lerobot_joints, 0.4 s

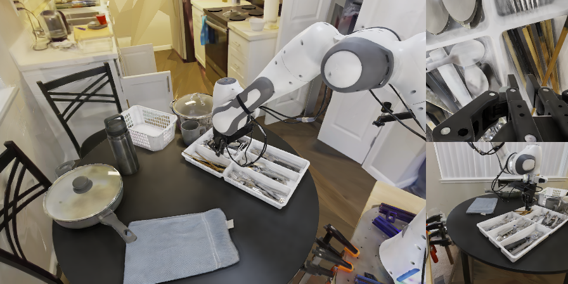R joints -8 50 4 -93 -3 146 6, 698 -57 75, 7 1 -100, 16 99 2, 17. Camera 198 559 785, 51 -58 -63, -76 -65 -1
{"j1.pos": -8.1, "j2.pos": 49.6, "j3.pos": 3.8, "j4.pos": -92.9, "j5.pos": -2.5, "j6.pos": 146.4, "j7.pos": 6.4, "grip.pos": 19}

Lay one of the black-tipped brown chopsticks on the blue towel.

{"j1.pos": -2.8, "j2.pos": 49.5, "j3.pos": 1.2, "j4.pos": -91.6, "j5.pos": -1.9, "j6.pos": 143.8, "j7.pos": 16.9, "grip.pos": 19}
